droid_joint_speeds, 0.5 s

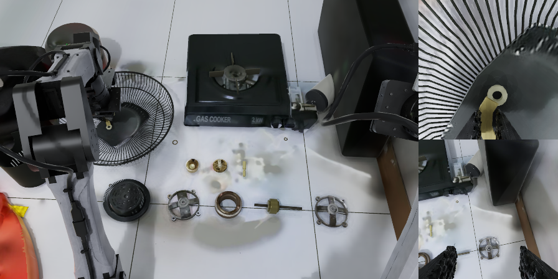R joints -21 71 107 -85 -8 -10, 252 -245 376, 66 -9 -75, -14 -99 0, 52. L joints 17 125 98 -53 1 7, 438 314 32, 16 3 -99, 17 -99 0, 14. Camera -96 -17 779, 55 7 -83, 12 -99 0

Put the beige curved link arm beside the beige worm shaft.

[0.00, 0.00, 0.00, 0.00, 0.00, 0.00, 0.45, -0.28, -0.26, -0.07, -0.19, -0.04, -0.24, 1.00]
